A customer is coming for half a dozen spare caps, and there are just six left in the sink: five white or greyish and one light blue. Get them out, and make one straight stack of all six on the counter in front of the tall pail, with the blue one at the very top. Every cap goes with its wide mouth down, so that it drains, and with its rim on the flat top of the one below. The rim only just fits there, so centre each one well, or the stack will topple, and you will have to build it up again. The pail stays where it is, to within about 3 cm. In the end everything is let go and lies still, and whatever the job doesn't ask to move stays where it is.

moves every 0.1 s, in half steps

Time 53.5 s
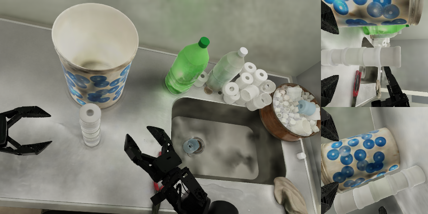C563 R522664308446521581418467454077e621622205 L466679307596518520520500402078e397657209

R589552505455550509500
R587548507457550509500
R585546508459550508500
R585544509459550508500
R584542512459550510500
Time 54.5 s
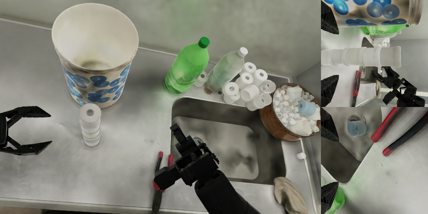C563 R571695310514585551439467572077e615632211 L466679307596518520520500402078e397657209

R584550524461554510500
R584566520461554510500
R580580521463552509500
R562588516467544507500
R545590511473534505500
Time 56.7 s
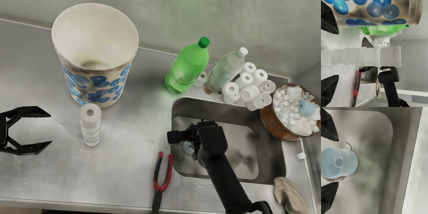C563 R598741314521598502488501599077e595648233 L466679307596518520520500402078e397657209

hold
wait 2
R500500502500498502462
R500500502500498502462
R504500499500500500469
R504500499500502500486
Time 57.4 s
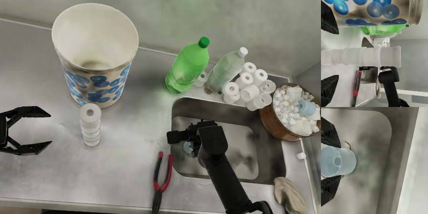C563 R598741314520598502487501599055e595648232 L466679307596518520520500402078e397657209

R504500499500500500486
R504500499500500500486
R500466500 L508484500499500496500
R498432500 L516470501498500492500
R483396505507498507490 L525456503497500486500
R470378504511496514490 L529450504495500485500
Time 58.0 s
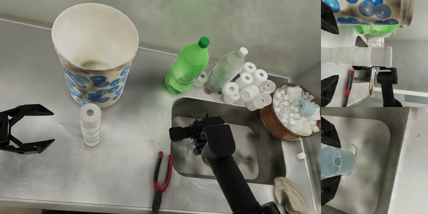C563 R594726314517599504486498599055e600645229 L470673307597512519520497402078e398658209

R450378504520492529490 L536440505495498483500
R434382505529488541490 L540432506496498480500
R431386500531486543490 L542430504496500478500
R432388497529488543490 L540430504494500479500
R428388498529488545490 L542430504494500479500
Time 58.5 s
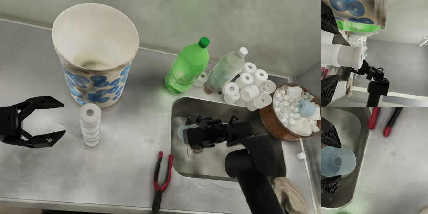C563 R574695316477593529482467593055e610638215 L479657309598495520520488403078e402660211

R429386500529488543490 L544428504494500479500
R428388498529488545490 L544428504494500479500
R427388500532488547490 L544428504496500478500
R427390500532488549490 L542430504496500478500
R425386501533486551490 L544428504494500479500
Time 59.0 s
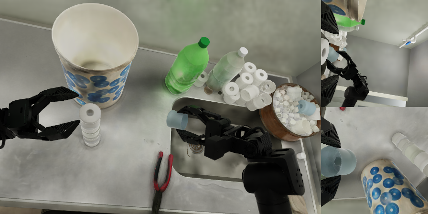C563 R554665317438563546492437577055e609641205 L489639310595478522517478404078e408664213

R427384502533486555490 L542428504494500479500
R428384506536486558490 L541426502495500476500
R428384506536486558490 L542430504495500476500
R426382507536486558490 L544432504494500479500
R424380507536484560490 L541438502494500481500e516504517
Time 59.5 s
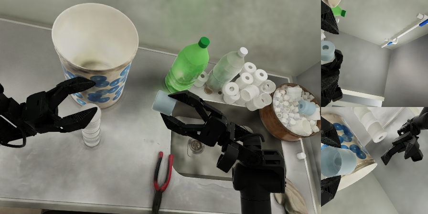C563 R534635317412508547521418553055e597652208 L498622312589462525514470406078e418667217

R424378507536484560490 L537444501496500482500e505500517
R432388505533486555490 L535464501495502487500
R438396504532486549490 L533470504497502486500
R454422505524490536490 L527480505498500488500
R466444505515492526490 L522488506496500493500e490496512
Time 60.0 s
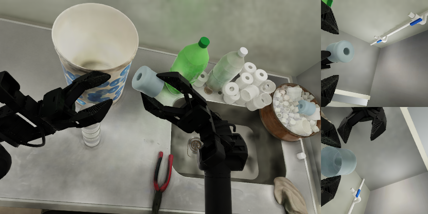C563 R520612317413464534547420536055e580661221 L505614313584453526510466407078e422668219

R484470503507496515490 L511494502e478494513
R495488503503498505490 L508502498
R502496502
hold
hold
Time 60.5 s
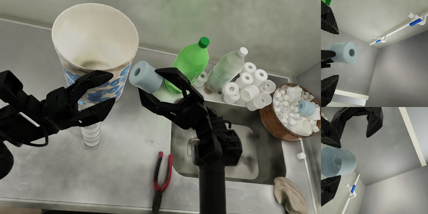C563 R518609318415458531551421534055e577661224 L507613314584452526509465407078e420667222

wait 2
L525484511
L548470525
L559460521
L556462517e505490556
L545470509e489488549
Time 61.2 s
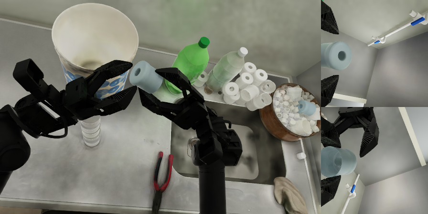C563 R518609318415458530551421534055e577661224 L517607319583452528510464407078e424667230

L534482506
L517492503
L504496501
hold
hold
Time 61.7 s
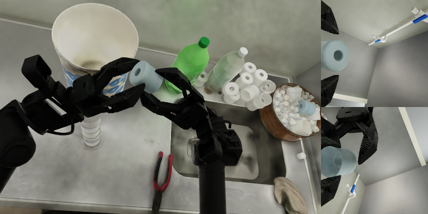C563 R518609318415458530551421534055e577661224 L521605320584452527509465407078e423666234

L502498498502500500466
L502498498502500500466
L502500500500500500473
L500500500500500500488e487494507
L500500500500500500489e487494507
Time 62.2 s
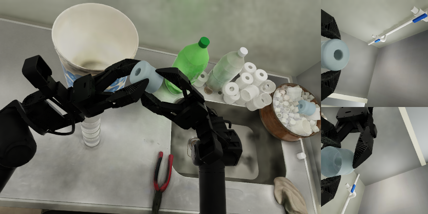C563 R518609318415457531552422534055e577661224 L521604319584452526509465407056e423665235

L500500500500502500489
hold
hold
hold
hold
R500502498500500500524
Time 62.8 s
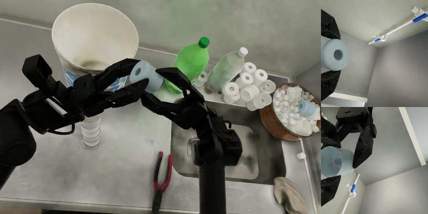C563 R519608318415457530552421534056e577661224 L521604319584452526509465407056e422665235

R500502498500500500524
R500502500500500500520
R500500500500500500508e518494496 Le481492508
R529514490e532490486 Le477492509
R558530482 L504502499
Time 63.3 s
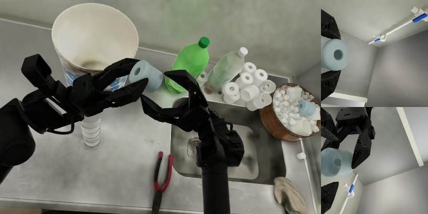C563 R521610316414457529551421534077e581660223 L521604319584452526509465407056e418663237

R592544482 L483502497502502510490
R613548482 L461502498506506519490
R614546490 L455516499514510532490
R606538497 L466534493517514544490
R578526501 L472542491518516547490
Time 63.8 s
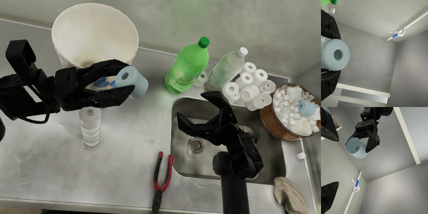C563 R547620311415457530551421534077e591655220 L514611317596474513507475403056e404655243

R554518504 L472540491520516547490
R525508503e498500502 L472544493518516547490
R509502504e492506500 L471546489516518548490
R504494501 L467546488518518547490
R504496501 L462546485518516547490
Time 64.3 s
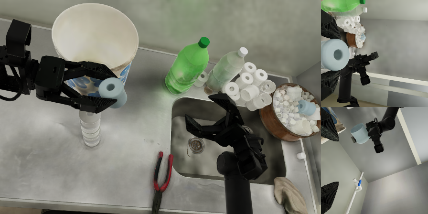C563 R551622311414458530550421534077e592654221 L506624314599516497498491400056e391638254

R504498501 L453548481517516544490
R502498502 L446550474516516542490
R502498502 L455542478511512533490
R502498502 L466528480509508523490
R504498501 L484516489504504511490
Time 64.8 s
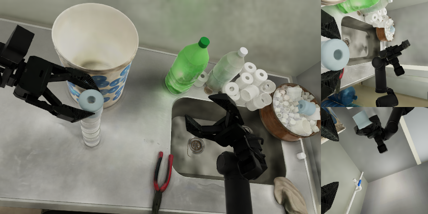C563 R551622311414458530551421534077e592655221 L495634309589544490489500401056e384627256

R504498501 L495506495
R502498502
R502498502
R502498502
R502498502
R502498502
R502498502
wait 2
L498516502
L499530504504500499490
L498534502
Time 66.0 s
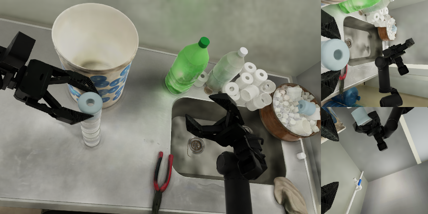C563 R551622311415458530551421534077e592655221 L495637309589544490488501401056e383627255

L498530500
L496522503
L496516503
L498508502
L498502502
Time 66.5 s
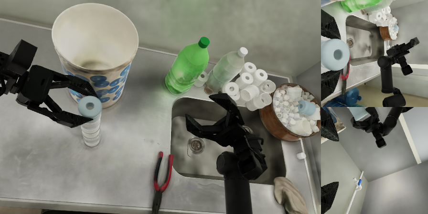C563 R551622311415458530551421534077e592655221 L495641308589544490488501401056e383628253

L499500504
L499500504
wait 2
L498500502500500500523
L500500502500500500523
L500500502500500500519
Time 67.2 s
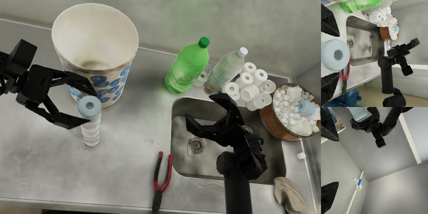C563 R551622311415458530551421534077e592655221 L494642309589544490488501401073e382628252

L500498500500500500508
L472480504
L444462505
L409476516
L393500517
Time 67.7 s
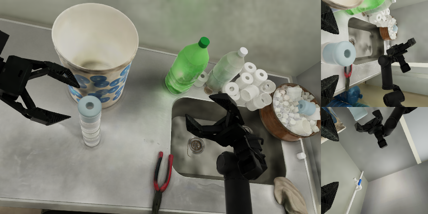C563 R551622311415458530551421534077e592655221 L482637310589544489487502401078e378624248

L403544515
L421570512
L444568503
L458548502
L480522502
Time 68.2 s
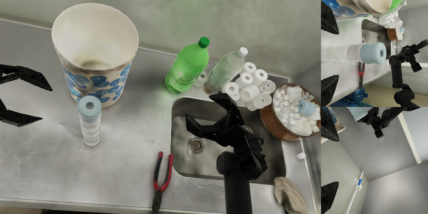C563 R551622311415458530551421534077e592655221 L467650312589544490488501401078e373622240

L492508502e504510497
hold
L502496500
hold
hold
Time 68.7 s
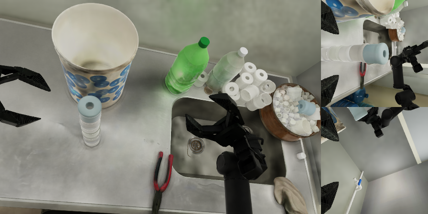C563 R551622311415458530551421534077e592655221 L466650312589545490488501401078e373623240

hold
hold
hold
hold
hold
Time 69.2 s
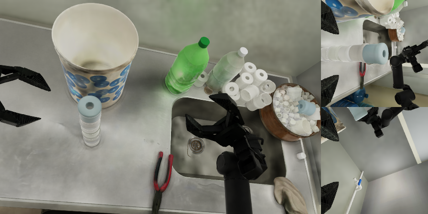C563 R551622311415458530551421534077e592655221 L466650312589545490488501401078e373623240

hold
hold
hold
hold
hold
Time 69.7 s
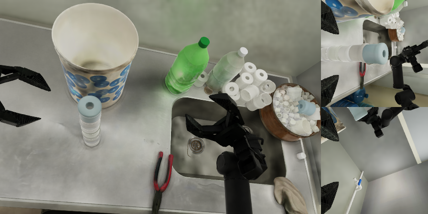C563 R551622311415458530551421534077e592655221 L466650312589545490488501401078e373623240

hold
hold
hold
hold
hold
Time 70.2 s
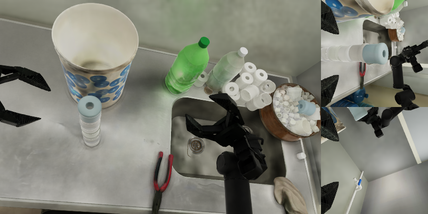C563 R551622311415458530551421534077e592655221 L466650312589545490488501401078e373623240

done
